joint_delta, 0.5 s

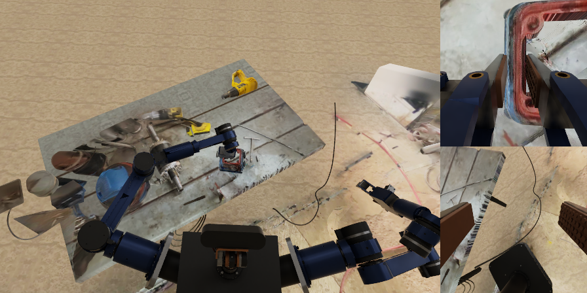R joints 99 -40 -147 -56 -145 -82, 237 -512 398, 57 -3 -82, -53 -78 -34, 75. L joints -7 95 -42 98 -75 119, 541 28 85, 37 10 -93, -6 -99 -12, 18. Camera -161 35 1324, 52 1 -85, 4 -100 1

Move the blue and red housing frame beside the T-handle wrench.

L515576610504507511494
